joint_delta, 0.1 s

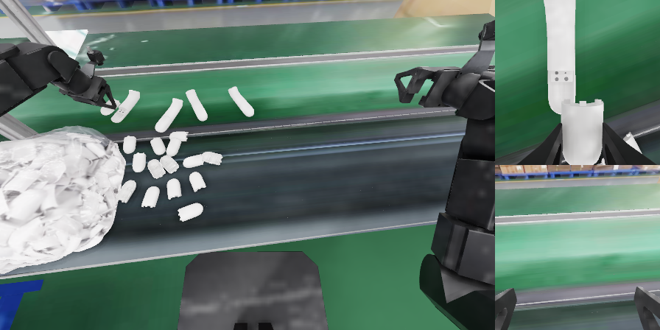R joints -13 25 -15 -111 -30 5 61, 591 -367 226, 93 2 -38, 3 -100 1, 99. L joints 63 -52 -71 58 76 -10 -64, 662 445 87, 25 -6 -97, -25 -97 0, 32. Torso joints 100. Base. Camera 219 23 488, 50 0 -87, 0 -100 0

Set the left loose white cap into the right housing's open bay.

L501510500441500460510495 B500500500
